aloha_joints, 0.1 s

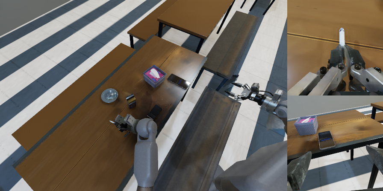R joints -98 65 73 135 39 -35 -25, 415 -325 490, 92 26 -28, 27 -96 -1, 88. L joints 29 -47 4 -100 -90 25 -79, 608 403 354, 62 45 -64, 58 -81 0, 7. Camera 232 401 1225, 46 -26 -85, -49 -87 0
[0.513, -0.815, 0.077, -1.751, -1.568, 0.432, -1.372, 0.08, -1.711, 1.132, 1.270, 2.362, 0.672, -0.609, -0.436, 1.00]

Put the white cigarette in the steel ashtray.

[0.508, -0.814, 0.078, -1.752, -1.570, 0.433, -1.372, 0.08, -1.711, 1.132, 1.270, 2.362, 0.672, -0.609, -0.436, 1.00]
